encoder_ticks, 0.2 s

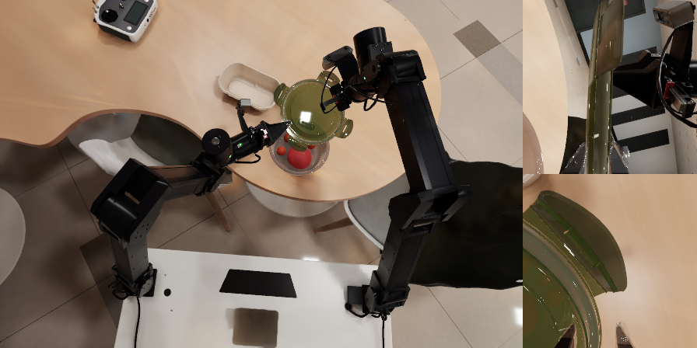R joints 14 121 125 -74 -4 -15, 468 -171 184, 28 16 -95, 51 -86 0, 24. L joints -34 111 48 67 27 -72, 390 -36 171, 52 -85 2, -28 -14 95, 14. Camera 23 9 915, 30 1 -95, 7 -100 2
2211,3423,3474,1207,2001,1880,24,1662,3307,2593,2806,2351,1232,14

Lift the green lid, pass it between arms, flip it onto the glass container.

2211,3423,3474,1206,2003,1880,24,1662,3307,2593,2806,2352,1232,0
